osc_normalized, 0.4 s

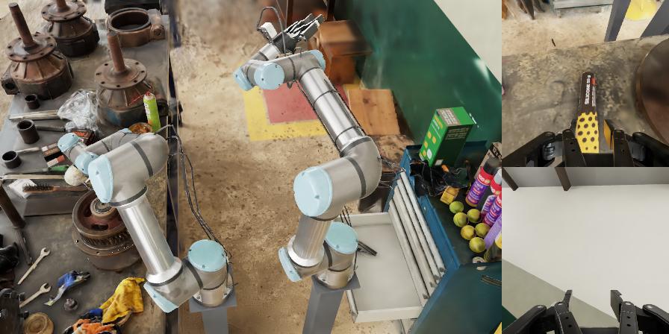R 485 -206 1403, 42 -83 37, -87 -25 43, 56. L 434 559 729, -7 -33 -94, -98 21 0, 42. Camera -790 202 2138, 67 -10 -73, -15 -99 0

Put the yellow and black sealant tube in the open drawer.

[0.000, 0.000, 0.000, 0.000, 0.000, 0.000, -0.29, 0.001, -0.012, -0.014, 0.000, 0.000, 0.000, -0.33]
